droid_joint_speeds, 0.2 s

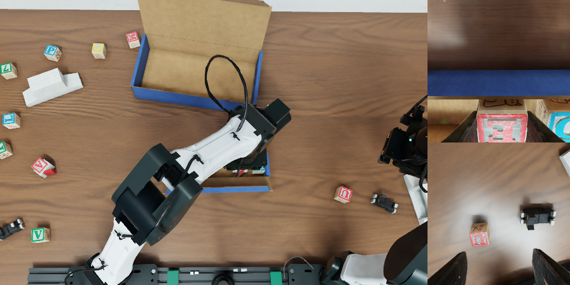R joints -26 92 73 -72 -1 -1, 247 -372 154, 0 0 -100, -44 -90 0, 49. L joints -49 124 92 -58 -1 -48, 277 -48 40, -1 0 -100, 2 -100 0, 35. Camera 40 41 903, 32 -2 -95, 0 -100 2

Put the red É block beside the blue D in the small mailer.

[0.00, 0.00, 0.00, 0.00, 0.00, 0.00, 0.46, -0.07, 0.00, -0.06, 0.05, 0.00, -0.07, 0.75]
